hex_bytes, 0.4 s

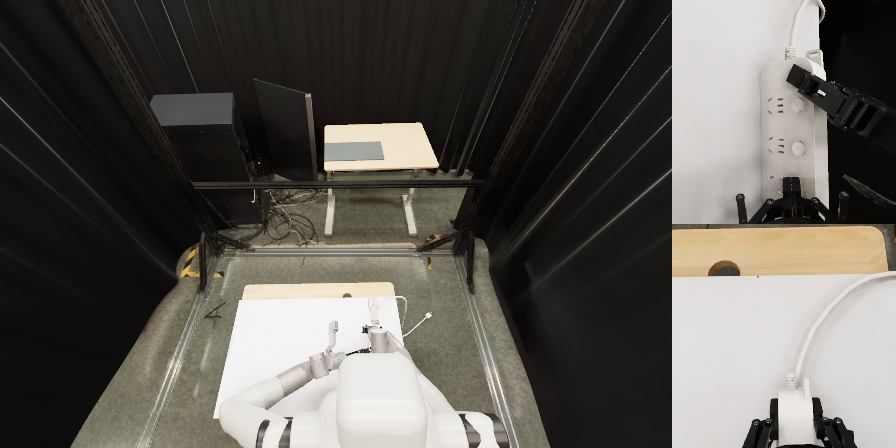R 133 1275 485, -1 84 55, 100 0 2, 31. L 106 1284 382, 75 55 36, 58 -81 2, 0. Camera 1352, -2 75 66, 100 2 0

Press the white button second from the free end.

8068007FD800800800FFF8037FB80C800800800FFF
